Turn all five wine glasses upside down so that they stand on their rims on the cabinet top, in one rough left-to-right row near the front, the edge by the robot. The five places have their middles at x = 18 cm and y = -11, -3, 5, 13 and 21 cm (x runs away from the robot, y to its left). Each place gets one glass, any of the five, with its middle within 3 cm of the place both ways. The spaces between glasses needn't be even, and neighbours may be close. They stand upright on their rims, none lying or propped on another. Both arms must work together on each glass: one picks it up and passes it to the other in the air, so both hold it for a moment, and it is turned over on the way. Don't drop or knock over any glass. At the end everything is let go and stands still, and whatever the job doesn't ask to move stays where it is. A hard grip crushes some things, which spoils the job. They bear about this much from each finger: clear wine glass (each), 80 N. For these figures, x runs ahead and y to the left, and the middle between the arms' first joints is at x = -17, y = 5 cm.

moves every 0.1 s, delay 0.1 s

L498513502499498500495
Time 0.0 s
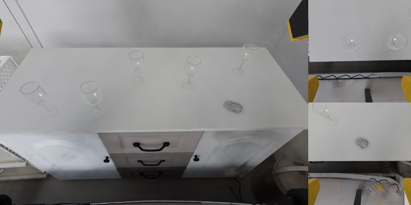C550 R575545326496589546600503503094 L413544323499588547600501501094

L496526504499496499495
L492543510500492499491
L490549513501490500493
L488553515502488500491
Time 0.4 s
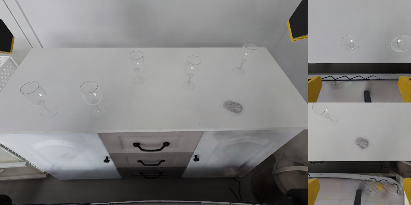C550 R575545326496589546600503503094 L411558327498588547600500505084

L486555516502488500494
L486553516503488500500
L487551517503488500500
L488545517502489500500
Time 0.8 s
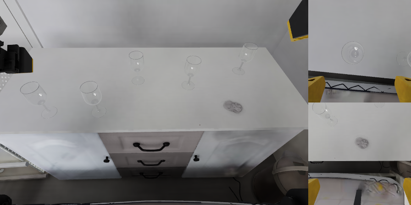C550 R575545326496589546600503503094 L408574333493586551599500514079

L488541515501490500500
L490526513502492501500
L492514510503494501500
L495505506503496501500
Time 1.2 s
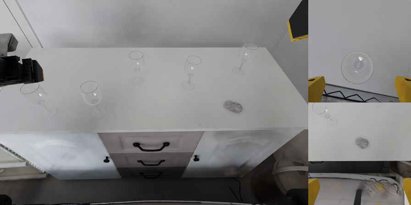C550 R575545326496589546600503503094 L404586339488584552598500522079

L497503503502497501500
L497503501
L498501501
L498501501
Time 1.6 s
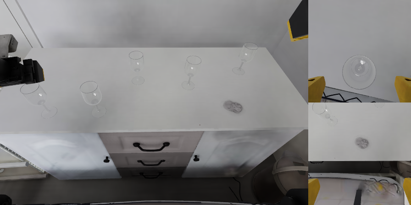C550 R575545326496589546600503503094 L403587339486583554597500524079

L498500501
L499501501
hold
hold
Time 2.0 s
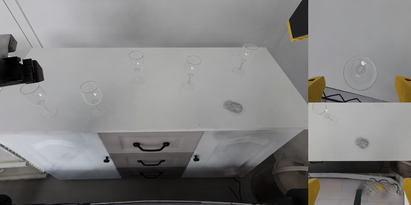C550 R575545326496589546600503503094 L403587340485583554597501525079

hold
hold
L501516500498501499500
L501530500497501499500
L500546501495501499500
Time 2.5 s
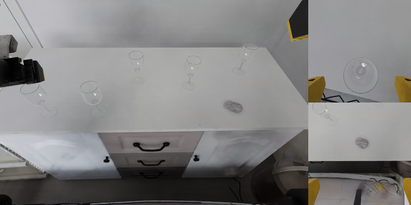C550 R575545326496589546600503503094 L403591340485583554597501526079

L500551502496501499500
L500544504
L500536504499501499500
L499520506
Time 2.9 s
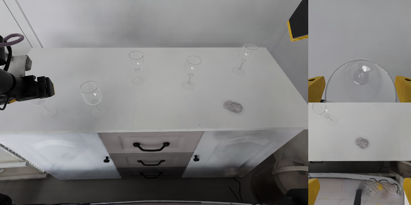C550 R575545326496589546600503503094 L402606342486584552597501525079

L500509505501501500500
R496501501500500503494 L500501504
R492503502500501506494 L500498503502500500500
R484505504500501511492
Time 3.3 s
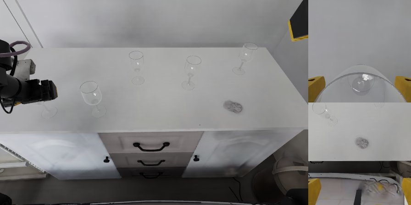C550 R574546326495589546600504503090 L402609343485583553597501525079

R478507506500502515494
R471507509500502520492 L501500500500501500494
R466508510500502523494 L501499501500501500494
R461509510500502526500 L501499501500501500488
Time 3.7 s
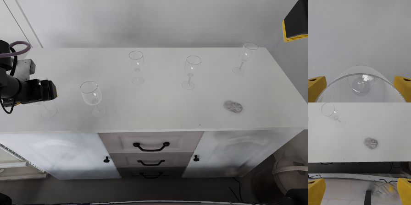C550 R570548327486587546599516501079 L402609344485583553597501526075

R457510510499503528500 L501499501500501500488
R454510509499503531500 L500493503502501500488
R452508508499503532500 L499487505503501501488
R451507506498504534500 L498471508505500501488
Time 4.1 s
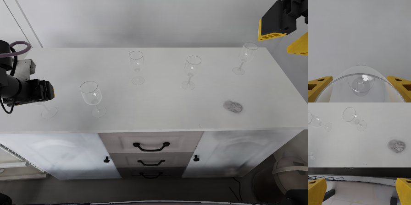C550 R559553332466581548592539498078 L402609344485583553597501526058

R449505505497503535500 L497455512507500502488
R449506504496504536500 L503428521512502495494
R449507503495503536500 L508406530517503489494
R450508502493503536500 L520398529518504479494
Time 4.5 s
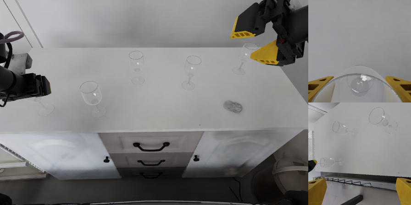C550 R544558339443564552573568497078 L403597345489584554597497524056

R452508501492503535500 L531400522515505471504
R454509501490503534500 L545414511510505462500
R456511501489503533500 L555424506508504457500
R458511502489503532500 L569439501505503453500
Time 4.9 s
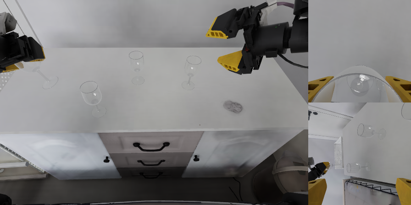C550 R531560343429544555551586497078 L412577349512580558593470521056

R461515503488502530500 L579450498502502450500
R465518504486501526500 L588464497501502449500
R469520505486501523500 L592473497500502448500
R473515505490501520500 L589491493495501449500
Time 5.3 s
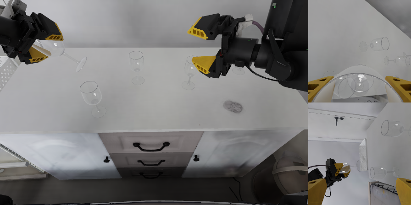C550 R519562347420520557524597499078 L435567353546563562571432517056

R477512506492502518500 L583504492490501451500
R482510505493502514500 L575510495489501456500
R485508504494502512500 L570512498489501459500
R489503502497501509500 L560513500490502465500
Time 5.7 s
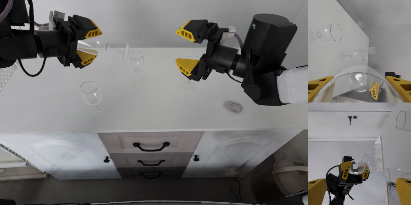C550 R512563348417506556506600499078 L464566355571531564535406506056

R491500501499501506500 L550513499491503470500
R495501500499501504500 L533501500496502479500
R496502500 L520491500501501485500
R498505500 L508491500501499491500
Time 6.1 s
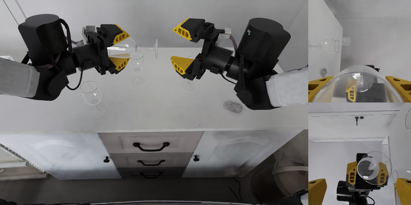C550 R510562349418500557500600500078 L482568355580507559507400503056

R498505499 L502495501499498496500
R498504499 L499500502498498498500
R497503499 L499499502
R498503500 L499500501
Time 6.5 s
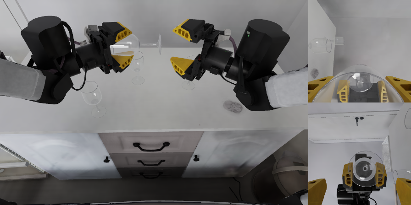C550 R509563349418500557499600499078 L483566355580503560501400502056

R499502500 L499500501
hold
hold
hold
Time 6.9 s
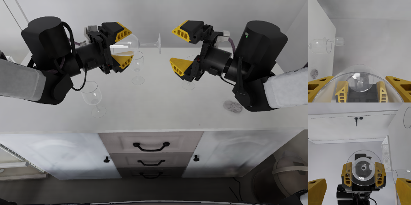C550 R509563349418500557499600498078 L483566355580502560501400503056

hold
R490503507500499499500
R481506514
R474502520
R472490524504500500500
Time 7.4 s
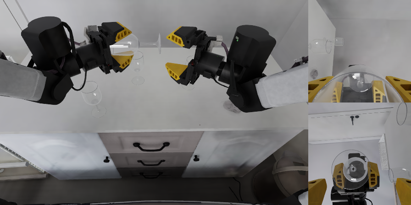C550 R505568350417504556500600493078 L483566355580502560501400502056

R479482520506501501500
R484482514505500501500 L501500498
R486485505504498501500 L504500496500504501500
R487485502504496501500 L505500495500504501500
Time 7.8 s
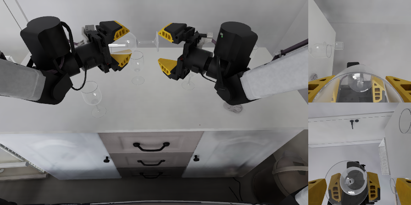C550 R501568356419504559500600494078 L481566357577502564500400503056

R488486500504496501500 L505499495500504501500
R488486499504495501500 L505499495500504501500
R487486499504495501494 L505499495501504501500
R487486498504495501494 L504497496501503500500
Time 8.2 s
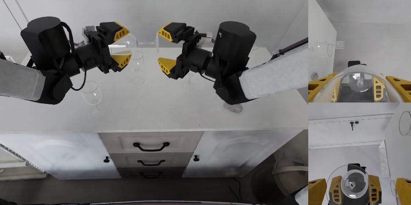C550 R501568357420504560500600494076 L481567356577503563501400504056

R488487498504495501488 L505497496501503500500
R489488497504495500488 L505497496501504500500
R490490497503495500488 L506497495501504500500
R490493496502495500488 L507497495502504500500
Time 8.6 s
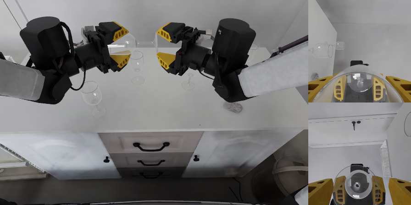C550 R500566357420502560500600496060 L481567357577503564501400504056

R490494495502495500488 L507496495502504500500
R491495495502495500489 L507496495502504500500
R491496494501495500493 L507494494502504500500
R490497494501495499500 L507494494502504500500
